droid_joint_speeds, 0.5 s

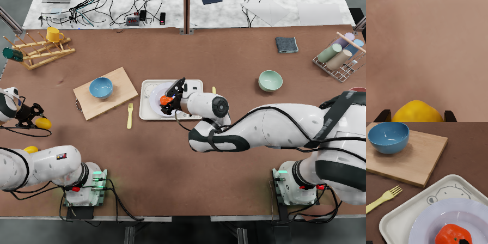R joints 100 20 -32 -128 25 191 -4, 325 104 229, 45 57 -69, 79 -62 0, 80. L joints 16 -11 29 -161 11 150 -29, 267 781 104, -1 0 -100, 90 -44 -1, 52. Camera -97 20 1040, 36 1 -93, 0 -100 -1

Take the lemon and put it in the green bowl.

[-0.41, 0.25, 0.37, 0.49, -0.17, -0.11, -0.05, 0.11, -0.10, -0.20, -0.26, -0.15, -0.01, -0.07, -0.36, 0.87]
